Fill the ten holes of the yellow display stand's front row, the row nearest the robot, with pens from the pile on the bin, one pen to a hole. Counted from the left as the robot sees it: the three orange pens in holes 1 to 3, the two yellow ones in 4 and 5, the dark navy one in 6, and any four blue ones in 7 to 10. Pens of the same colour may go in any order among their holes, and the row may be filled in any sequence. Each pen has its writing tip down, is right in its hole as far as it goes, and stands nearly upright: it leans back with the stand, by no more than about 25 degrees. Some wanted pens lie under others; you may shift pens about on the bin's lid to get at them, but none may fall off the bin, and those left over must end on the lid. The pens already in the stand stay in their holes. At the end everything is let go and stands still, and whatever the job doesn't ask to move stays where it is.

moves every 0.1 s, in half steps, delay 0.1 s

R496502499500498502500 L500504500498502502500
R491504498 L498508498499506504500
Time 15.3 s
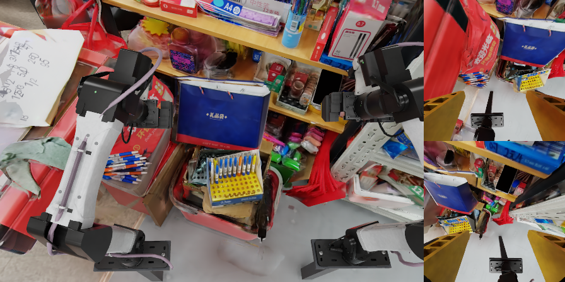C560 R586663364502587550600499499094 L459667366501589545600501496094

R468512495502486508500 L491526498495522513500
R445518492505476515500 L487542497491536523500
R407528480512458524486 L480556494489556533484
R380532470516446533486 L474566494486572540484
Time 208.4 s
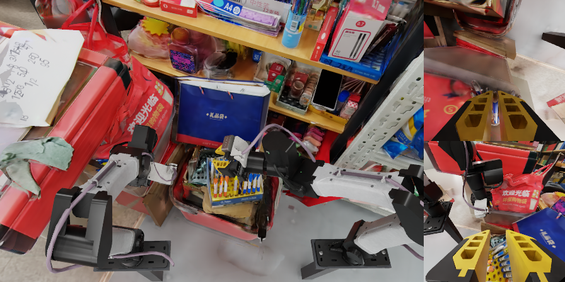C560 R502692352410526534531486594024 L446735356488595528482525405006

R504504501488526546500 L500508498497504503507
R508532506483520524500
R510536506482514510500
R513532505486510503500 L500494502502502500500
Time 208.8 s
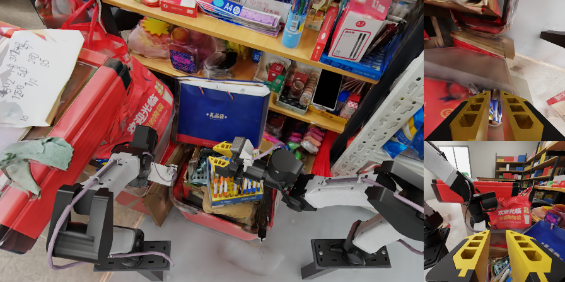C560 R501687351409500542542495591024 L446736356487596526481524405013

R513526501490508500500 L501486506506500499500
R513530501489506498500 L503474503508500498500
R510530500491506496500 L502464500508500498500
R510530500491506496500 L500462498507498496500
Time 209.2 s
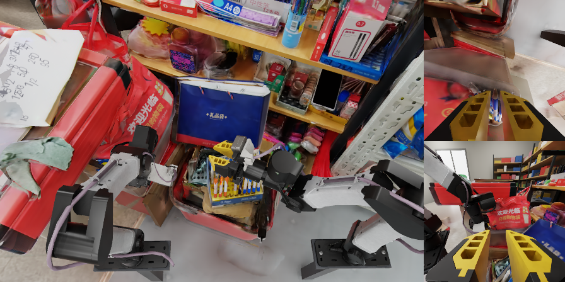C560 R501687352410499544544498590024 L446735356487596527480524405013

R508522500493504497500 L498462502507496496500
R506512501 L494466508510490498509
R504504501 L487466513514486497509
R502500500 L481466517516480496505
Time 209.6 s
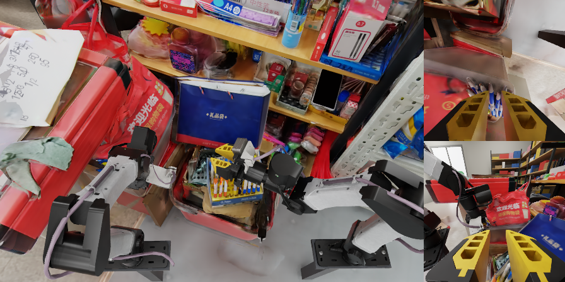C560 R502691352411502545545501589024 L446733353487595527480524405019

L475468516516474496500
L472472512513472495500
L470472511513470495500
L476474510513474495491
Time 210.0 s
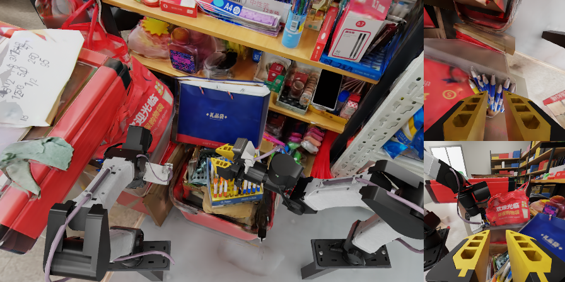C560 R502691352411502546546501589024 L442731354485594529488528405022

L480476511512478497491
L488480509510484498495
L492482508508488498500
L494482508507490496500
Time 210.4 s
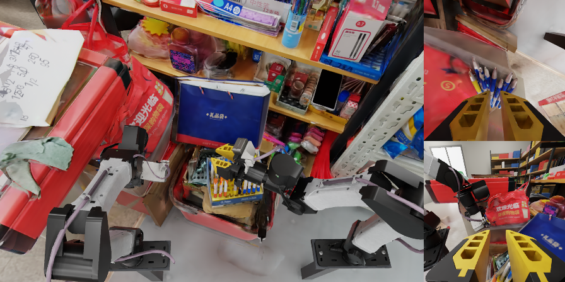C560 R502691352411502546546501589024 L440730355483594531495530405013

L494482508507490496500
L494482508507490496500
L495482507507492496500
L497484507505494497500
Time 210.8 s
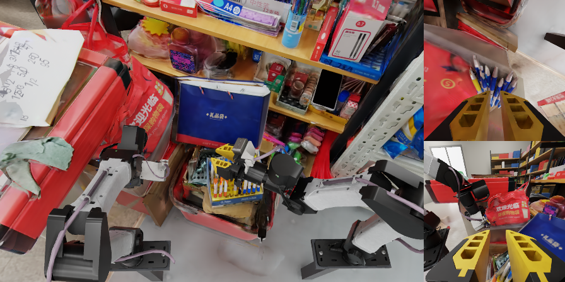C560 R502691352411502546546501589024 L440730355483593531497531405013

L500488508503496497500
L499492506
L499494504
hold
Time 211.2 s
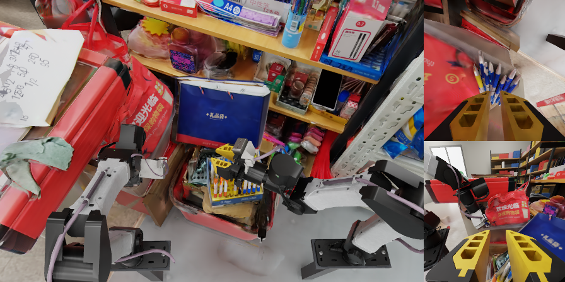C560 R502691352411502546546501589024 L439728356483593532499533406013

hold
hold
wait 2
L506504519500496498500
L510506537499494494500
